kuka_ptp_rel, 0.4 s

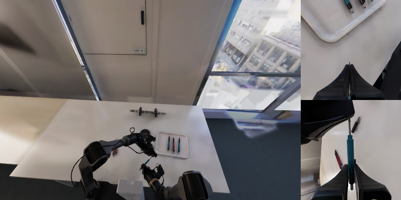R joints 98 100 -25 74 -54 63, 133 8 81, 71 52 -48, -32 -37 -87, 9. L joints -46 106 -65 -44 43 24, 212 -50 85, -13 -49 -86, -59 -66 47, 1. Camera -100 -42 952, 71 4 -71, 6 -100 1

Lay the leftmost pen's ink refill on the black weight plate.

R: PTP_REL {A1 0.00, A2 0.00, A3 0.00, A4 0.01, A5 -0.15, A6 -0.29}
R: GRIP(0.0)
L: PTP_REL {A1 0.23, A2 4.08, A3 -6.94, A4 1.94, A5 2.22, A6 -2.57}
L: GRIP(0.0)
